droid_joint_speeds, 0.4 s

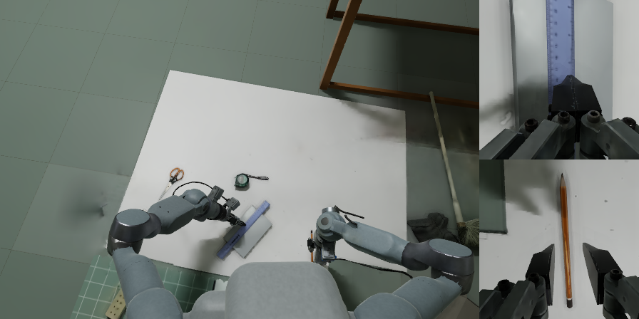R joints -20 39 -63 93 -51 28 -52, 277 -248 66, -11 1 -99, 8 100 0, 26. L joints 11 -63 79 -53 -85 24 31, 394 33 38, -10 -63 -77, -55 -61 57, 0. Camera 47 59 1489, 41 0 -91, 0 -100 0

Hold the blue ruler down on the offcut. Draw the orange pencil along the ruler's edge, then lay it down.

[0.03, 0.00, -0.04, 0.00, 0.01, -0.01, 0.02, 0.76, 0.00, -0.01, 0.00, 0.01, 0.00, 0.00, 0.01, 1.00]
